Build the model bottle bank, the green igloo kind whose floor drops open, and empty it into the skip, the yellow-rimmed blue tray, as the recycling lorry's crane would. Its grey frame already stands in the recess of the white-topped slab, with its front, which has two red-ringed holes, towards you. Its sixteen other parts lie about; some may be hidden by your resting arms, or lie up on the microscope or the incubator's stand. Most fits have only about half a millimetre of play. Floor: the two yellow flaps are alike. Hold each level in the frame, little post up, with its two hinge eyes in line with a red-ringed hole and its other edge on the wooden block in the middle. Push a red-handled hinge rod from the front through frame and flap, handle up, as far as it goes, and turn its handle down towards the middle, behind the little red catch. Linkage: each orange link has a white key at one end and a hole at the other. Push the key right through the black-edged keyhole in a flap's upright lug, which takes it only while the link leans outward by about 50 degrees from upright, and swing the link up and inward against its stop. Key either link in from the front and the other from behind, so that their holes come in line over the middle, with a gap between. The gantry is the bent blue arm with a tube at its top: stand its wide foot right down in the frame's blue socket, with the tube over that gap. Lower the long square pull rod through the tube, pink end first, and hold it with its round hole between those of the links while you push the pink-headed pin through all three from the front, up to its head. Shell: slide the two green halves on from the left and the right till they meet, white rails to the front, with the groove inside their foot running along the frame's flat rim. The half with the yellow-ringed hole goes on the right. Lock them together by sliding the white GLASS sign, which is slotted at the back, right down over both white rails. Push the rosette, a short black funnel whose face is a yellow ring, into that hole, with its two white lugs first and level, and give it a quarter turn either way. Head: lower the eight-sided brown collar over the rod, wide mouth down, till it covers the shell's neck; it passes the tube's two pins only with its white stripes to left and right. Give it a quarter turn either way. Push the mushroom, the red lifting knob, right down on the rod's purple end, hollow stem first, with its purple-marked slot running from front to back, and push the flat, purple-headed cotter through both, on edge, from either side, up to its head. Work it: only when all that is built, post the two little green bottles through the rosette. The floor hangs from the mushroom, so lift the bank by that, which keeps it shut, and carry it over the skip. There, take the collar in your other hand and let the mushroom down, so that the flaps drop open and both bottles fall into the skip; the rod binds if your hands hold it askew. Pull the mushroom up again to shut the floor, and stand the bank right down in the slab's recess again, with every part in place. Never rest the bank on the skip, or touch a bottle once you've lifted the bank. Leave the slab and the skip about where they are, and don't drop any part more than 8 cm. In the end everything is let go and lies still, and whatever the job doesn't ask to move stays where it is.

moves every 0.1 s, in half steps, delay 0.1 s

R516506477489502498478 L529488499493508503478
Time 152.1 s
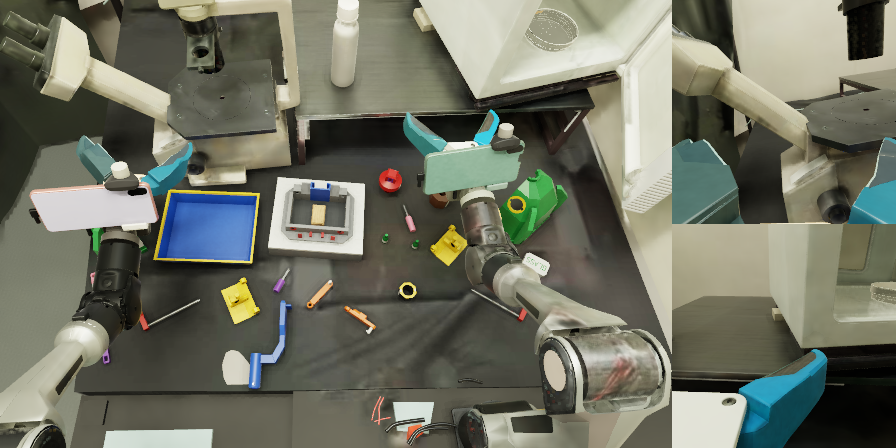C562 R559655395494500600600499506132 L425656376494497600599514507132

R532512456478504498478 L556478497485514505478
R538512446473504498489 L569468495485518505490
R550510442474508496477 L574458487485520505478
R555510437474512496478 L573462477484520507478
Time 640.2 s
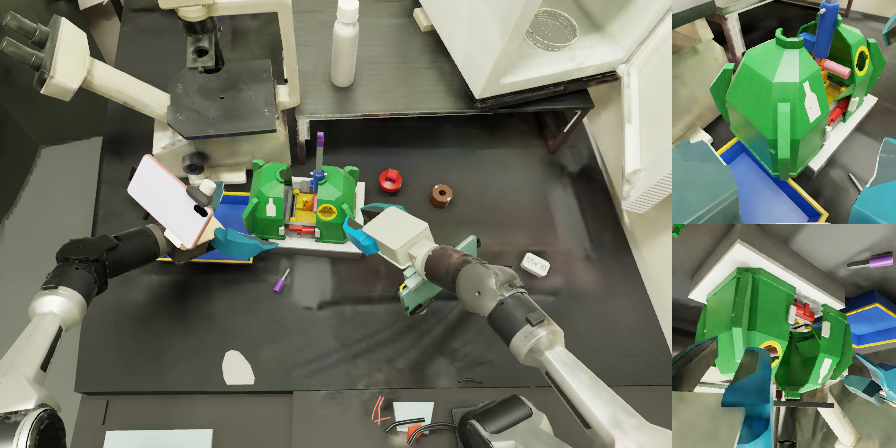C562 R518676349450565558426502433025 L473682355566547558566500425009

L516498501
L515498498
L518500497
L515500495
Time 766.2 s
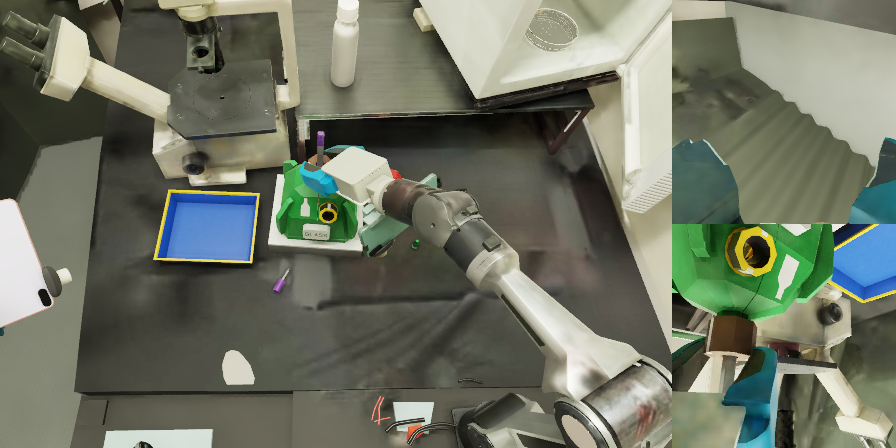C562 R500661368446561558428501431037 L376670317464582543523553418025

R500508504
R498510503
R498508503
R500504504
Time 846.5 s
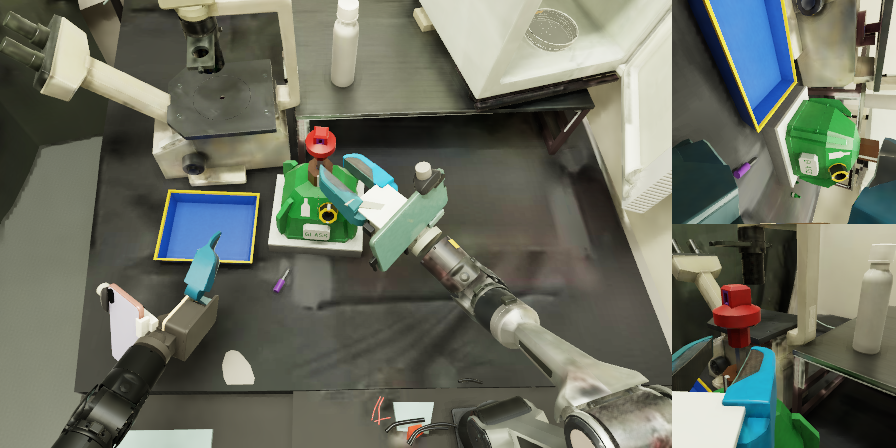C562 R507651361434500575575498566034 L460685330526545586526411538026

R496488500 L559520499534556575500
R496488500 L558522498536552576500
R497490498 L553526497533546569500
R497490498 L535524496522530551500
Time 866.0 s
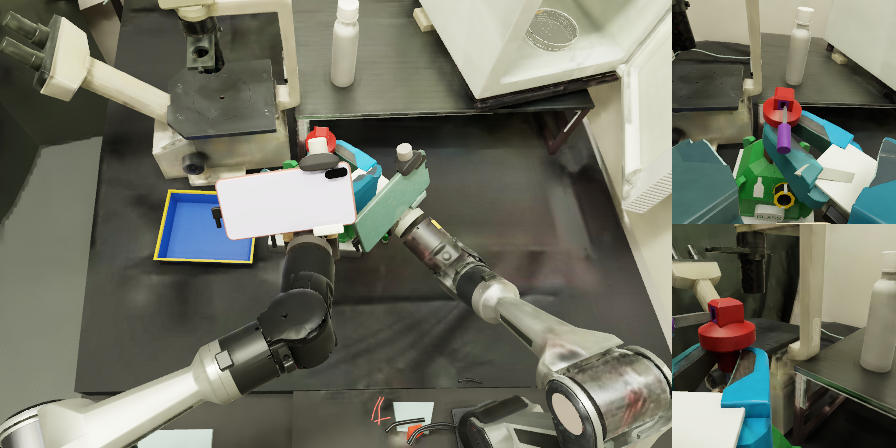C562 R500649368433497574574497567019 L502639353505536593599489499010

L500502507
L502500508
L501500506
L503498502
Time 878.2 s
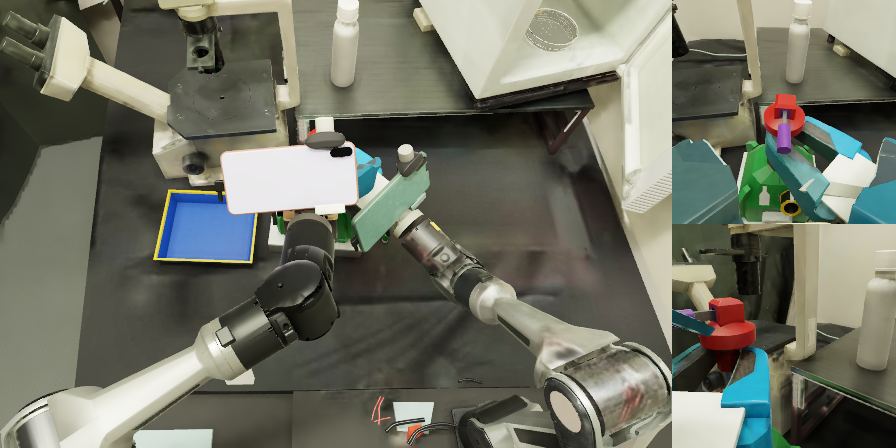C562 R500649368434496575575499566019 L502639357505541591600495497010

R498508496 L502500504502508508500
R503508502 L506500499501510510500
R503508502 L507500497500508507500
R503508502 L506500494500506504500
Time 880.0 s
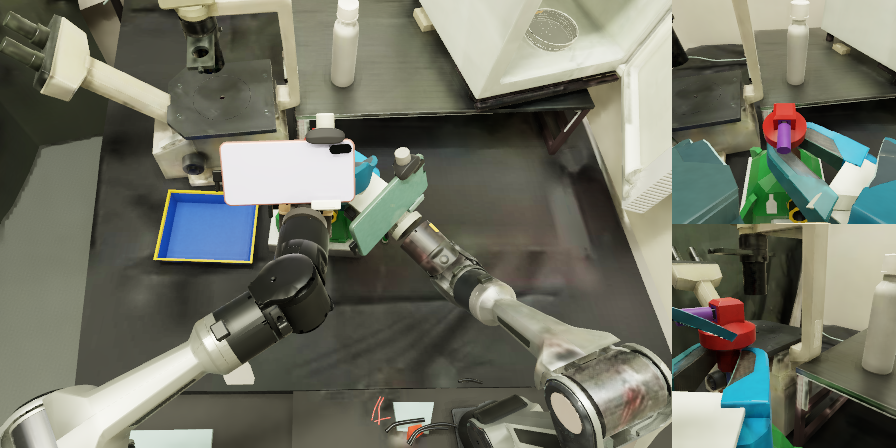C562 R499649367433496574574497567019 L501639359506540591600499493010

R502506504 L509500508
R502506504 L507500507
R502506501 L509500505
R502504501 L507500504
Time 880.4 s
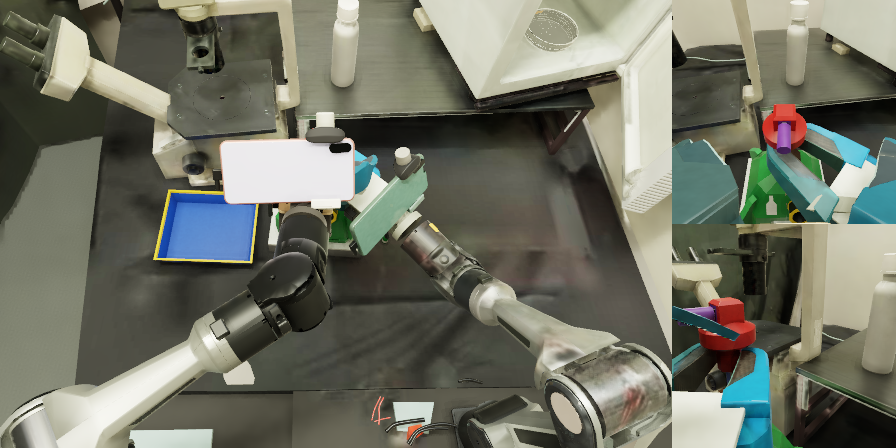C562 R499649367433496574574497567019 L501639360507540591600499493010

R501506503 L508500502
R501506503 L508500502
R502506501 L508500502
R502506501 L508500502
R501506503 L508500502
R502506504 L508500502
R502506501 L508500502
R502506501 L505500503
R501506503 L505500503
R501506503 L503500502
R502506501 L503498502
R502504501 L503500502
R501506503 L504500500
R502506501 L504500500
R502504501
R501506503
R501506503
R502506501498500499517 L502500501501500498521
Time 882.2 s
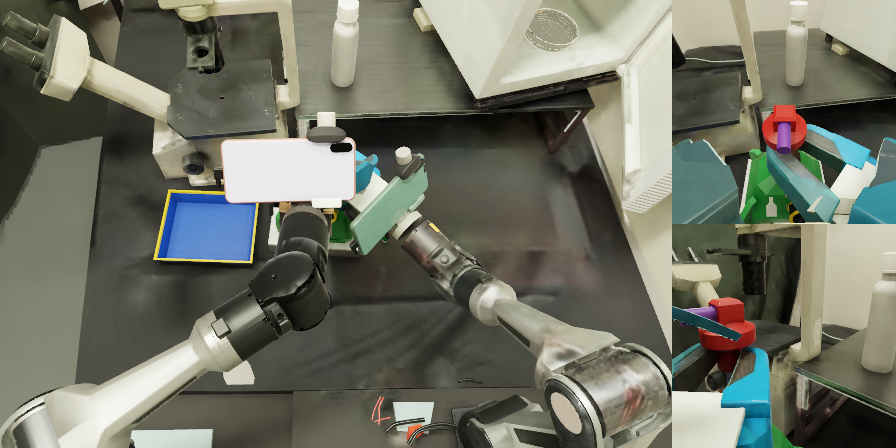C562 R499649367433496574575497567019 L501639360507540591600500493010

R502506501498500499517 L502500501501500498521
R501498503500500500510 L499498502500500500512
R505470510509502505500 L496498500
R507454516511504509500 L494498499
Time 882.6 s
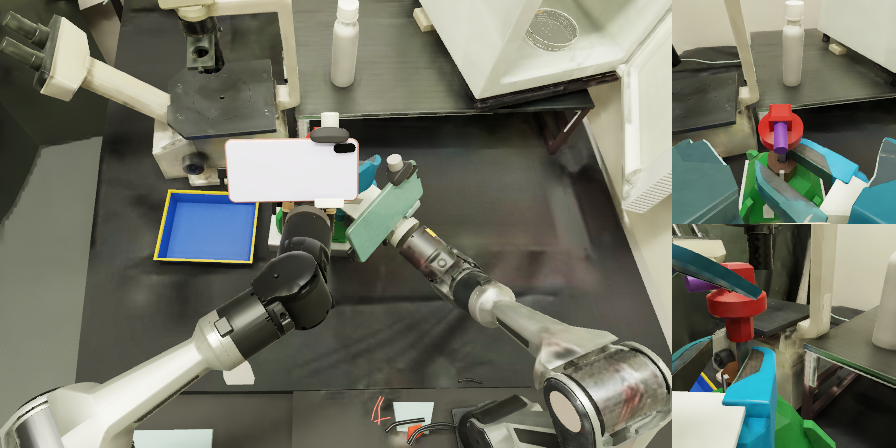C562 R498657365432504573573497569034 L503639360508540591600500492030

R507452516513504510500 L494494499
R507452516513504510500 L492494498
R507452516513504510500 L492494498
R507452516511504509500 L492494498
R507452516511504509500 L492494498
R508454514511504509500 L492494498
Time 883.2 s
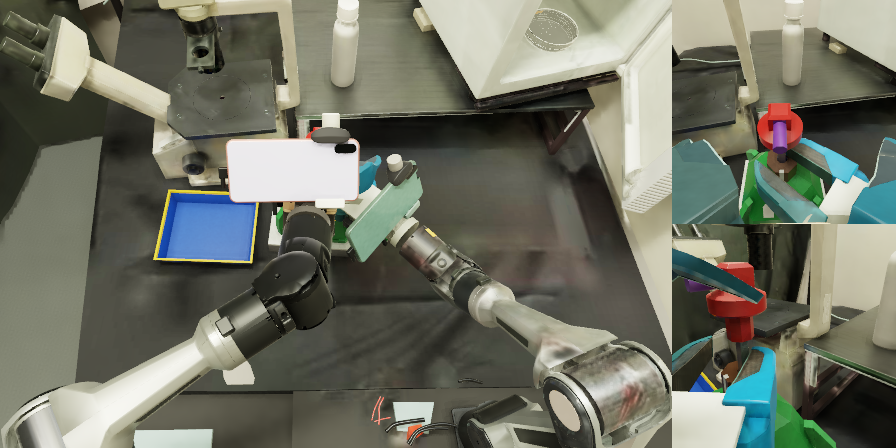C562 R498657365432504573573498568034 L503640360508540591600500492030

R508454514511504509500 L492494498
R508454514511504509500 L492494498
R506454513511504509500 L492494498
R506454513511504509500 L492494498
R506454513511504509500 L494496499
R506454513511504509500 L494496499
R506454513512504507500 L494496499
R506456513512502507500 L494496499
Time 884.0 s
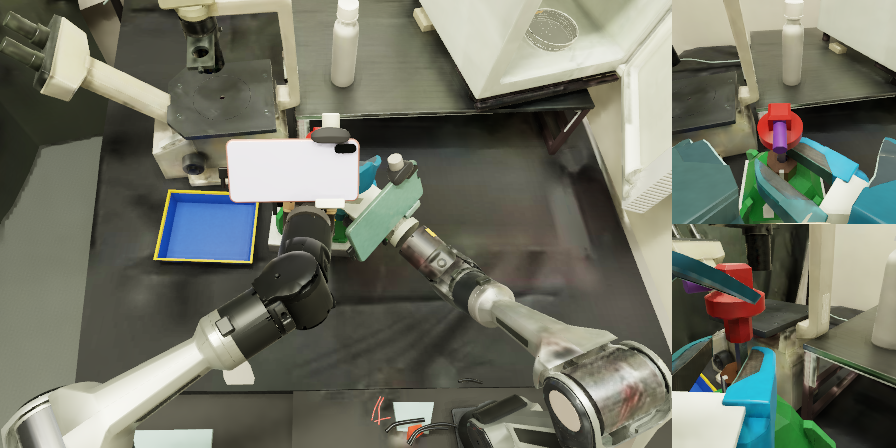C562 R498656365432503573573498568034 L503640360508540591600500492030

R506456513512502507500 L494496499
R504456512511502509500 L494496499
R504456512512502507500 L496496500
R505456510512502507500 L497496501
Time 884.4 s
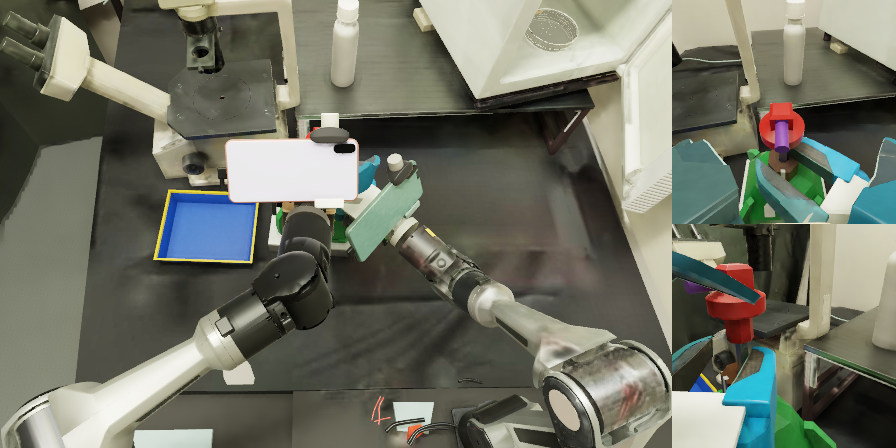C562 R498656365432503573573498568034 L502640360507540591600500492030

R505456510510504506500
R505456510510504506500
R506456513510504506500
R508456514510504506500
R509456512512504507500
R509456512512504507500
R508454514512504507500
R507456511511504509500
R508454510509504508500 L498496492
R512452507509504508500 L499494486
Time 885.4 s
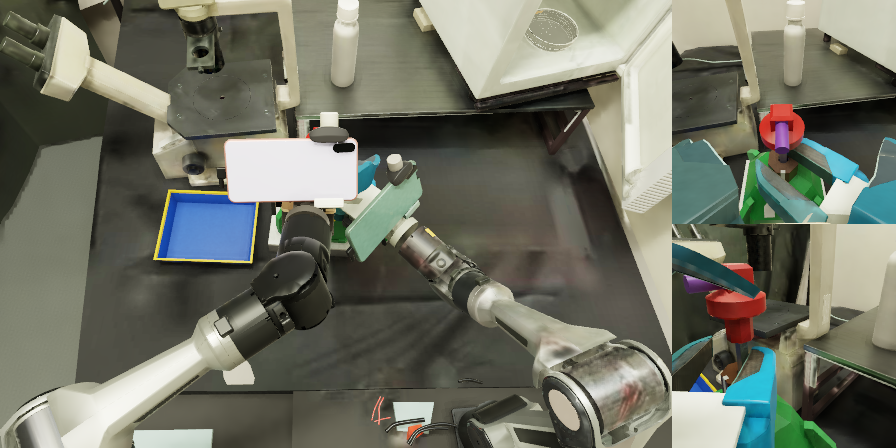C562 R498656365432503573573498568034 L502639360507540591600500492030

R514450504510502506500 L497490477
R515450502510502506500 L501490468
R523454493510502506500 L504490463
R531460488509504508500 L505494465
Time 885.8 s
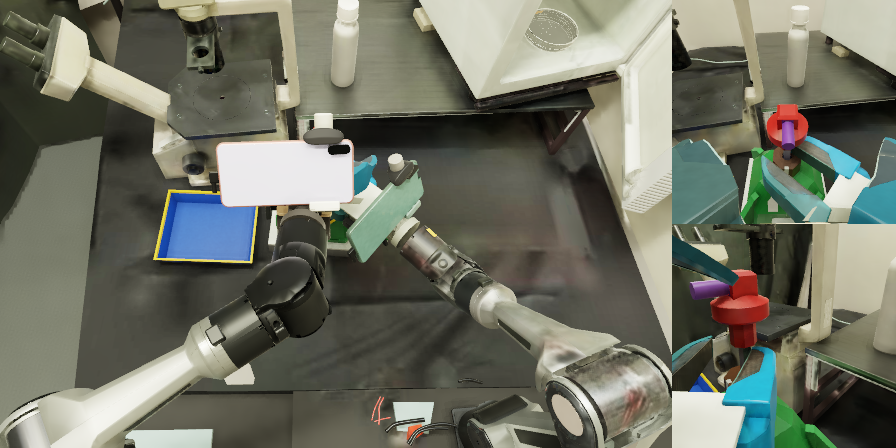C562 R498655364431503573572497569034 L501636357507539592600499493030

R532462487509504508500 L504498470
R523458493509504508500 L504506479
R522452495511504509500 L505510489
R521450496512504507500 L504512493
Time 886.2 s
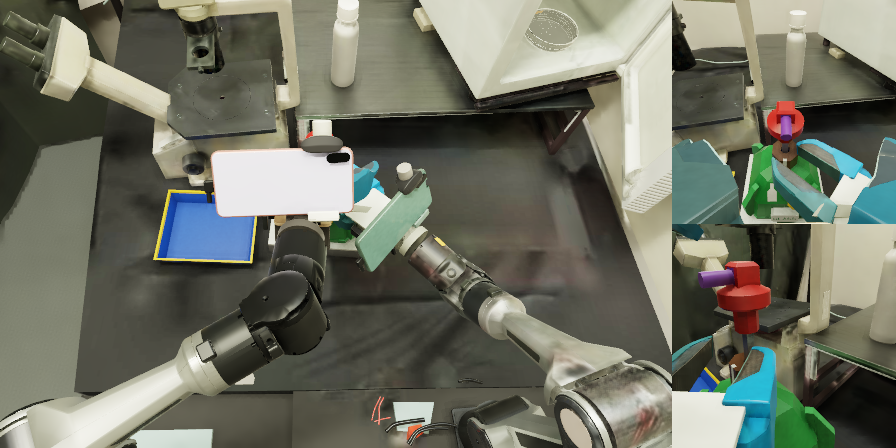C562 R502656361432504573573498568034 L501634353507539592600498493030

R522452495512502507500 L505510496
R522452495512502507500 L505510496
R520454494511502509500 L505510496
R518454494511502509500 L505510496
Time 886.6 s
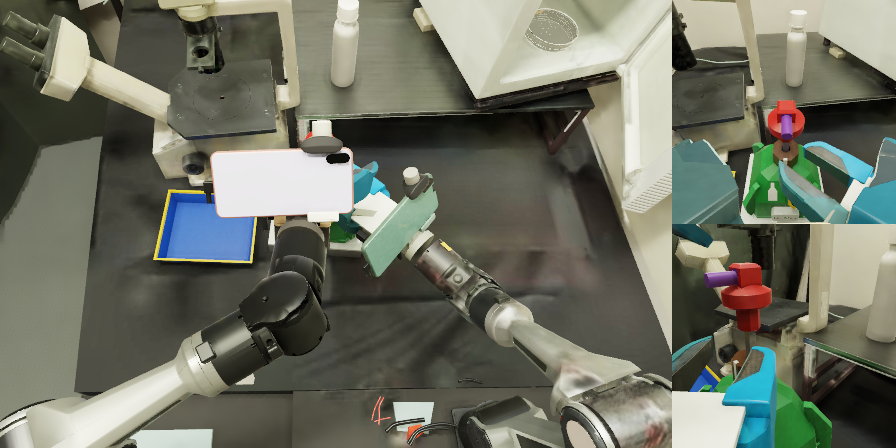C562 R504656359432504573573497568034 L500634353507539592600498493030

R514452499511502509500 L505510496
R511452505511502509500 L505510496
R510452506512504507500 L505510496
R510452506512504507500 L505508496
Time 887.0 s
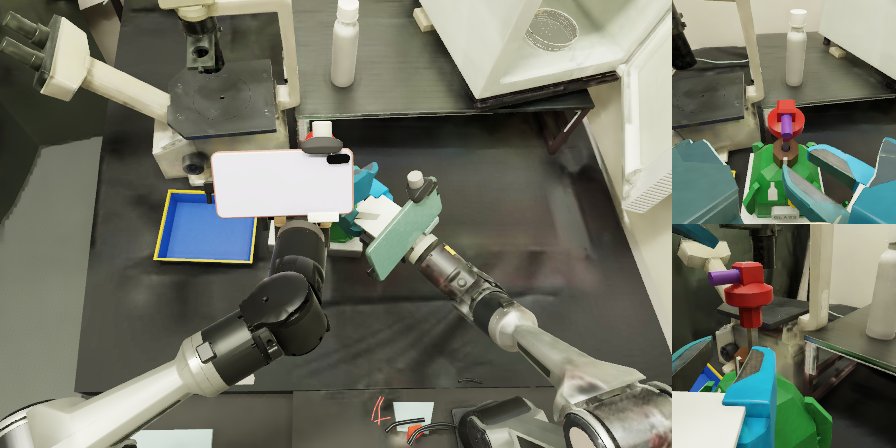C562 R505656358432504573573498568034 L501635353507540592600499493030

R507454507512504507500 L504506498
R509456508511504509500
R509456508511504509500
R509456508512502507500
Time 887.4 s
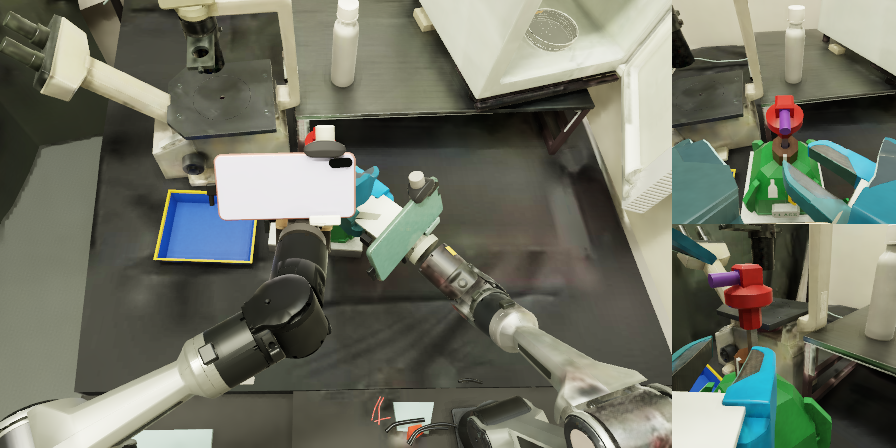C562 R505656358432503573573498568034 L501636353507540591600500492030

R506454509512502507500
R506454509512502507500
R506454509512502507500
R508454510512504507500
R508454510512504507500
R506454509512502507500
R500500500500500500500
hold
R502494501
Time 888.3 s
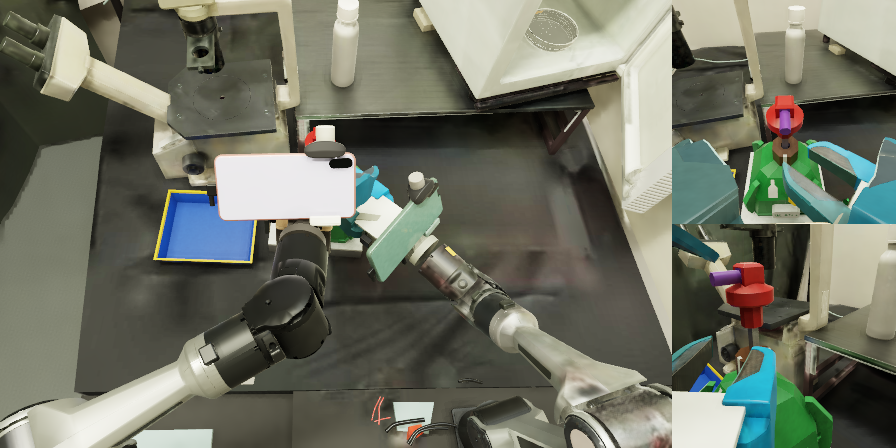C562 R505657358432504573573498568034 L501636353507540591600500493030

R503484507
R504476509507502504500
R504474509507502504500
R503480507505502503500
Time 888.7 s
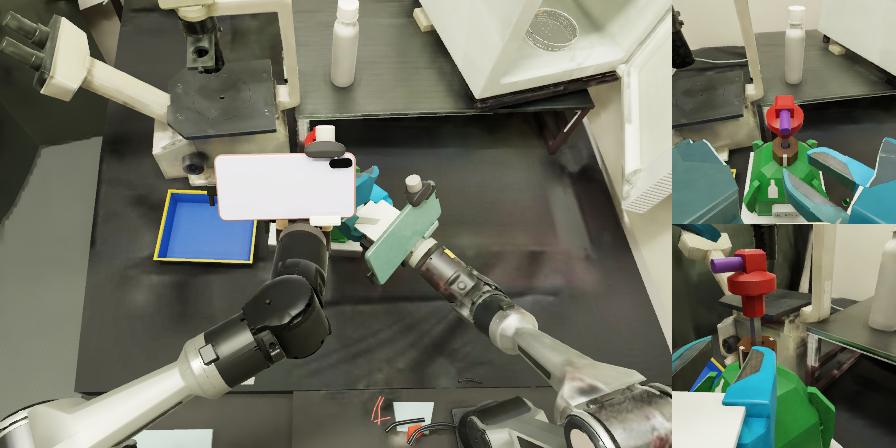C562 R505659357431506573573498569034 L501636353507540591600500493030

R501492503502500501500
R500496500
R501492503
R503484507
R504476509505502503500
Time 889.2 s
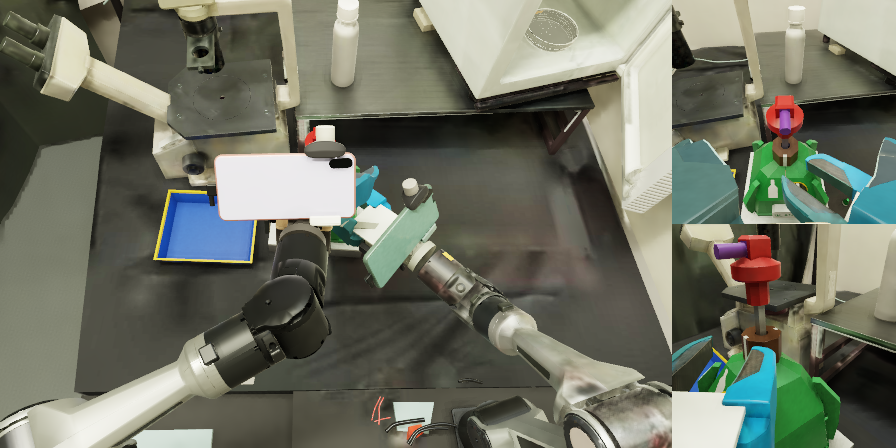C562 R504662356431509572572498570034 L501636353507540591600500493030

R504472509507502504500
R503472511507502504500
R503468511507502507500
R504468512507502507500
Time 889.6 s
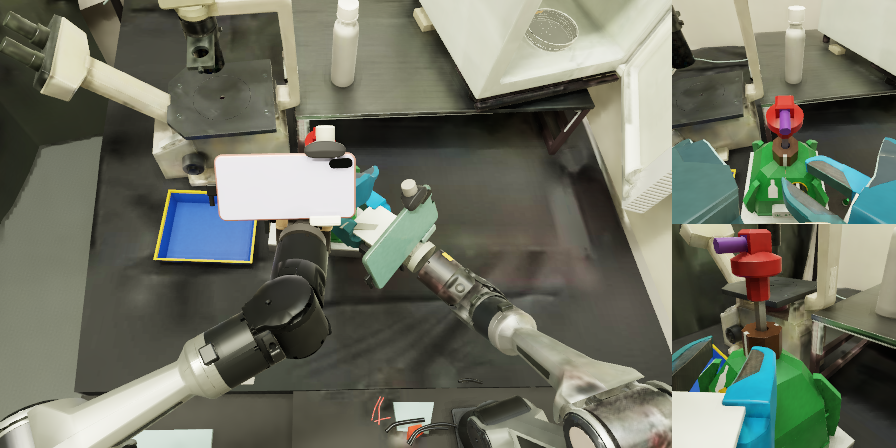C562 R504662356431510571572498570034 L501636353507540591600500493030

R504466512507502507500
R503466511507502507500
R503466511507502507500
R503466511509502505500
R503466511507502507500
R503466511507502507500
R503466511509502505500
R515456498509502505500
R526444485509502505500
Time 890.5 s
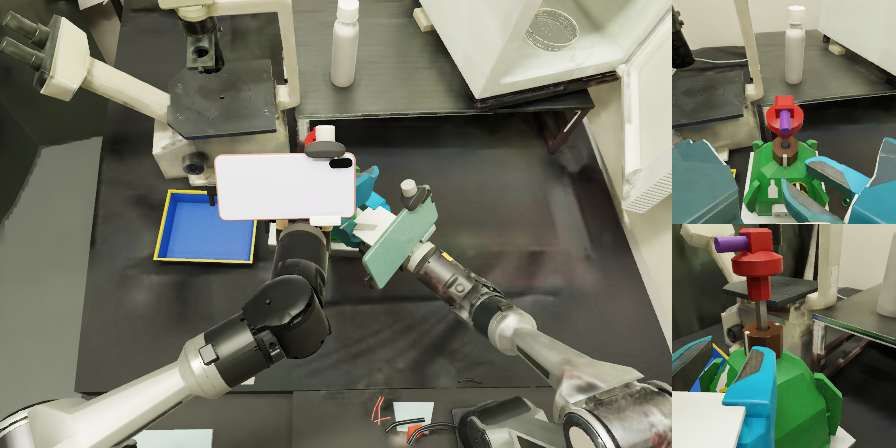C562 R504663355431511571571498570034 L501636353507540591600500493030

R536436475507504507500
R541434471506504506500
R543442498515510495500
R544452524522514483500
